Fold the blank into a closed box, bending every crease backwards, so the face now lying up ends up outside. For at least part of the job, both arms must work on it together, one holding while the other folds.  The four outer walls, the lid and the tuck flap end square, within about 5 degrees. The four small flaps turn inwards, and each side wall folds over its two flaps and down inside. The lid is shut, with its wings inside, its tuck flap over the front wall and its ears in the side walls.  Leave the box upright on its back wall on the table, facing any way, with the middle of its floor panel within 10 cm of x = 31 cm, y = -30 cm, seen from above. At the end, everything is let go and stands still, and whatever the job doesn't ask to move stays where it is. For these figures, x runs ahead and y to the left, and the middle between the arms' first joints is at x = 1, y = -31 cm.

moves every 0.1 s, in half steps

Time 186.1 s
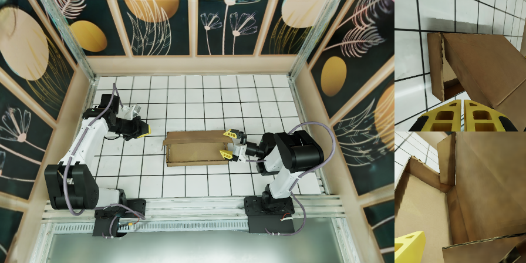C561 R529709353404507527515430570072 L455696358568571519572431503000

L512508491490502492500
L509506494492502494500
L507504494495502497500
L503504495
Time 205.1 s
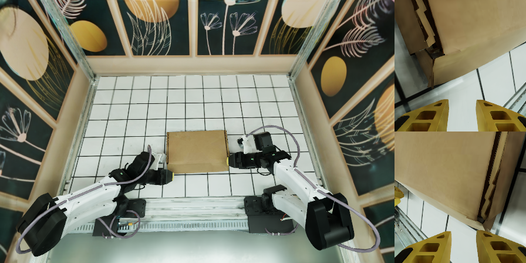C561 R536720336432571519573565520021 L476730322563574525578441477021

R486472524465528468492 L493490529510444549492
R471498532475522465492 L490488534514444546492
R474514527484518469493 L480492534514450538492
R469508547494518470494 L477490531516452537494
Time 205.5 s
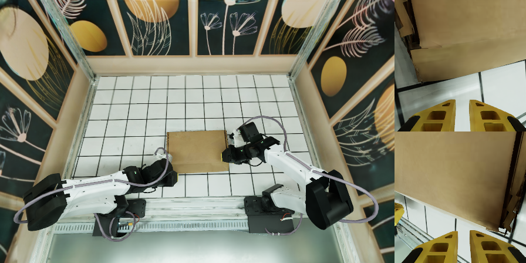C561 R530720337443582509582557507009 L478730322542584534591459489009

R459498564504516474495 L484482527518454539495
R459492566509514477500 L489482523517462535495
R456490569511514479496 L486484526519468524500
R459490566512512481500 L478490528519474516500
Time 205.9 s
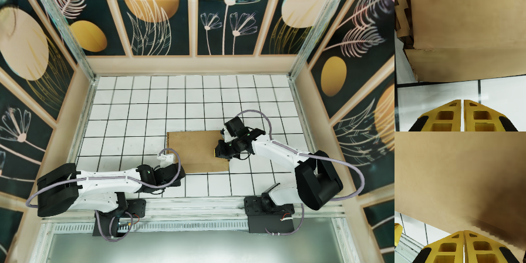C561 R523722344451587508587549505000 L480730323528587541595470499000

R459490564512510481500 L481492523518480514500
R472492553513510484500 L487488522517484510500
R488496540511510487500 L498486523518486508500
R498504532510510491506 L505486526520488507500
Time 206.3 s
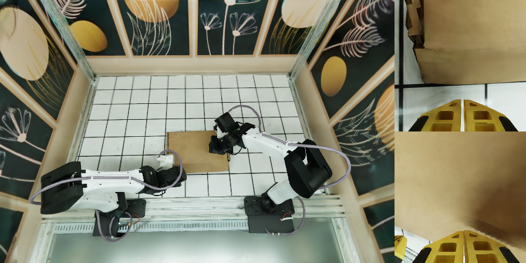C561 R518723348455589509589544505000 L479731323523587544596474502000

R500508531508510492500 L511486528522488507500
R500510531509508494500 L518484530523488502500
R501510527509508494500 L523480531525488500500
R504508524509508494500 L524478531526488497500
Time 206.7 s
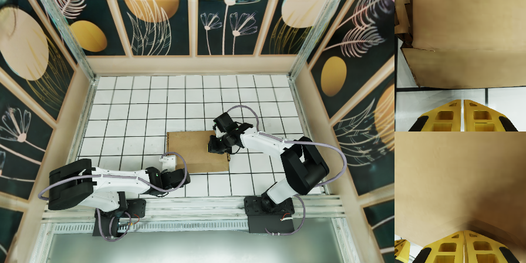C561 R517724350455589510589545505000 L481733324519586548597477502000

R505506521509508494500 L522478529524490498500
R508510516506508492500 L520478530524490498500
R512516514504508491500 L520478530524488498500
R513518511503508489500 L520478528522490498500
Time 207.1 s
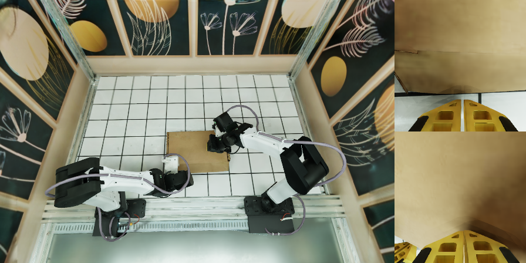C561 R516724351454588512589545506000 L484734325519584552597476502000

R513516509501508489500 L515476525520490499500
R513512509504508491500 L508474525518490499500
R513510509504506491500 L505474521516492500500
R513510509504506491500 L504476522516492500500
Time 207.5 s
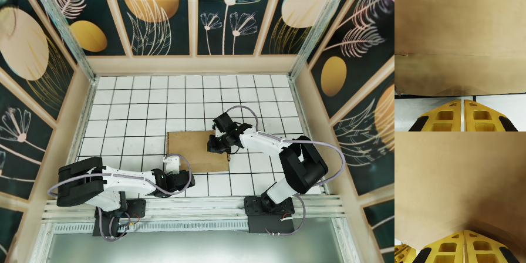C561 R516725351454588512589545506000 L485733325519582553597475503000

R513508509504506491500 L503478520516492500500
R513508509504506491500 L501482518515492500500
R512508507502506491500 L497488513511494501500
R512508507502506491500 L494494510507496502500
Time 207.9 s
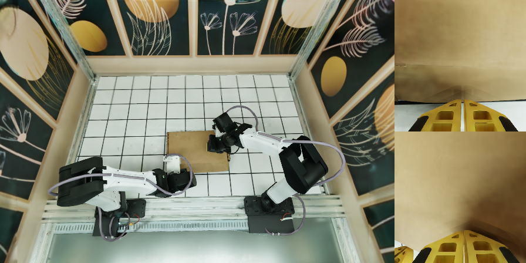C561 R516725351455588513589545505000 L486731328519579558597474504000

R512508505502504491500 L495496505
R512508505502504493500 L496500501
R511508503500502494500
R510508499499502494500 L495502497
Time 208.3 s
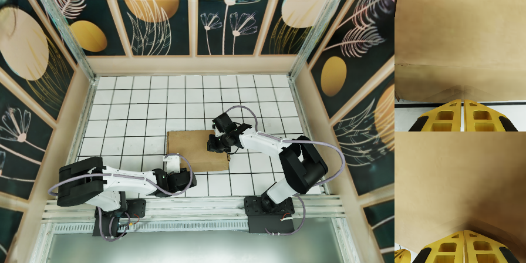C561 R516725352456589515590544505000 L486730328518578560597474505000

R507508496 L497502497
R507506496 L497502497
R507506496 L497502497
R507506496 L498502499
R507506496
R507508496
R507508496
R507506496
R507506496 L500504502
R507506496 L499506504
R507506496 L500510508500500500500
R507506496 L499514513502500501500
